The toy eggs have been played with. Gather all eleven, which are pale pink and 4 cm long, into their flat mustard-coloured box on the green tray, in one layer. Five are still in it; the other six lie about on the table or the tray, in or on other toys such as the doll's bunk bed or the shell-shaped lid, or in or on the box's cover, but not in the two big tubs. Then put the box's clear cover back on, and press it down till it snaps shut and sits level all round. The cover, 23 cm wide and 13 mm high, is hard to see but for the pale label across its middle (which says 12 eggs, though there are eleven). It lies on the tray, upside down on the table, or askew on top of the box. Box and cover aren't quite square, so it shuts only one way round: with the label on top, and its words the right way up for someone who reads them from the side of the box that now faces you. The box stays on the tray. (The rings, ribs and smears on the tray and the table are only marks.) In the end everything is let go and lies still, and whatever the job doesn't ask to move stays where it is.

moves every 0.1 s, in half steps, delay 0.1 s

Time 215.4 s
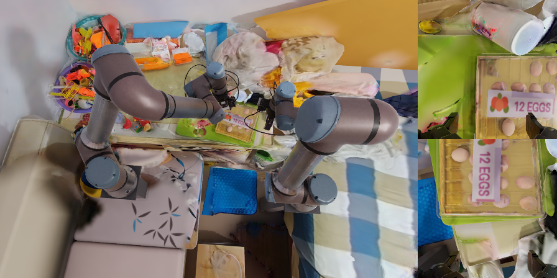C570 R586789378500600498534502594087 L526787398517598493594482472087

hold
hold
hold
hold
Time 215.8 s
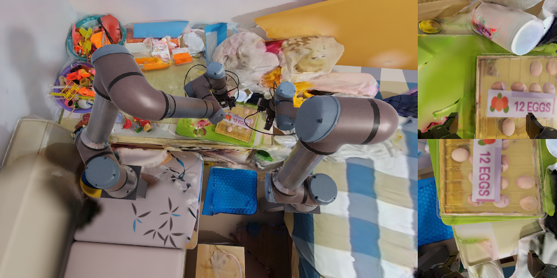C570 R586789378500600498534502594087 L526787398517598493594482472087

hold
hold
hold
hold
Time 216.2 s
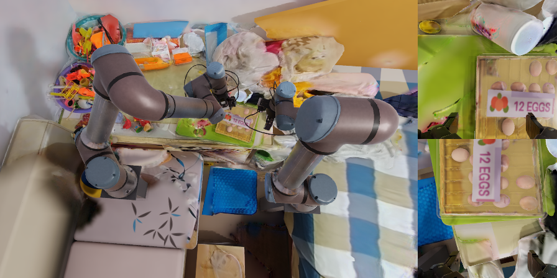C570 R586789378500600498534502594087 L526787398517598493594482472087

done
